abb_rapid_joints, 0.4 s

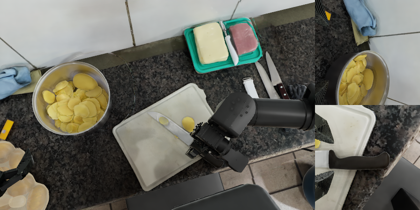R joints -47 -43 76 -118 44 -55 85, 230 -99 34, 1 1 -100, -61 79 0, 56. L joints 19 22 46 -131 -5 56 -71, 367 453 177, 73 -29 -61, -37 -93 0, 95. Camera 205 54 958, 21 -5 -98, -25 -97 0
T_ROB_R: MoveAbsJ [-47.1,-42.6,76.0,-118.5,43.9,-55.2,84.8], vmax, fine, tool0;
T_ROB_R: g_MoveTo 55.7;
T_ROB_L: MoveAbsJ [18.9,21.8,46.3,-131.4,-5.1,55.6,-71.0], vmax, fine, tool0;
T_ROB_L: g_MoveTo 94.6;

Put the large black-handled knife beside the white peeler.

T_ROB_R: MoveAbsJ [-47.2,-42.2,78.2,-116.8,47.2,-55.0,81.3], vmax, fine, tool0;
T_ROB_R: g_MoveTo 56.4;
